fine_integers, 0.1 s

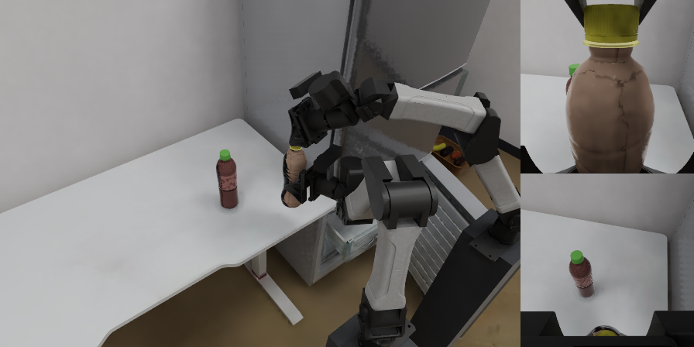R 429 135 314, 80 21 -56, 25 -97 1, 26. L 423 139 167, 96 26 -13, 26 -97 -3, 51. Camera -139 645 913, 60 -42 -68, -58 -82 -1
42908,13474,31410,-26552,-3495,-14118,2585,42302,13857,16702,-22085,-2608,-19332,5150

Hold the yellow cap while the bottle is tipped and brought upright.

42926,13454,30846,-26721,-3984,-14130,0,43219,13381,16594,-22018,-3239,-19524,1222
